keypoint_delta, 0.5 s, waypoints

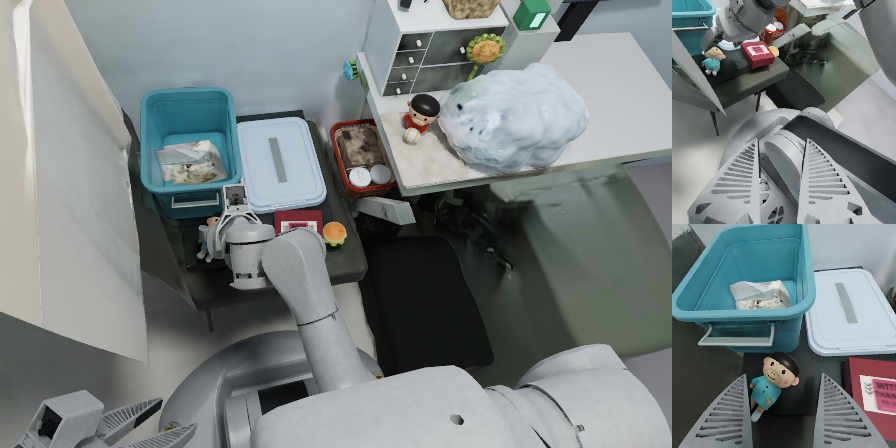R -101 895 440, -20 83 52, 97 9 24, 92. L -136 756 61, 53 74 41, 81 -32 -48, 61. Camera 982, 12 88 46, 99 -14 0

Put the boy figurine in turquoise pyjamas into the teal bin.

R474549527508498521522503488 L500500500496501502504499498
